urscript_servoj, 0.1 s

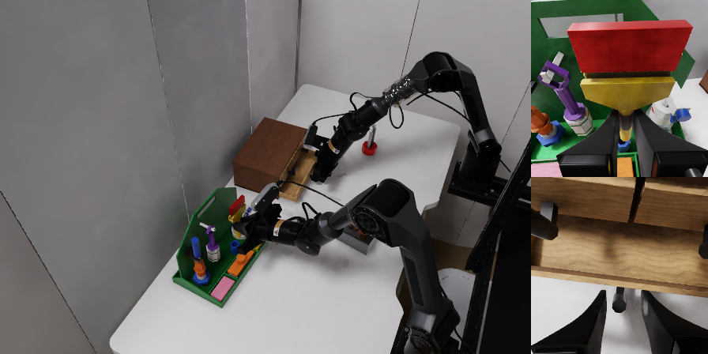R joints 27 121 -70 -21 23 33, 414 -130 34, 37 6 -93, 19 -98 1, 35. L joints -15 117 -51 -13 -39 8, 492 207 123, 91 -10 -40, -11 -99 -1, 13. Camera 95 842 1046, 32 -63 -71, -89 -45 0
servoj([0.4627, 2.1066, -1.2268, -0.3749, 0.4062, 0.5815]) # right
rq_move(167) # right
servoj([-0.2640, 2.0351, -0.8835, -0.2307, -0.6766, 0.1344]) # left
rq_move(222) # left

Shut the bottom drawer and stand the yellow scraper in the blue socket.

servoj([0.4471, 2.1353, -1.3014, -0.3770, 0.3801, 0.5543]) # right
servoj([-0.2691, 2.0765, -0.9107, -0.2829, -0.6809, 0.1466]) # left
rq_move(254) # left
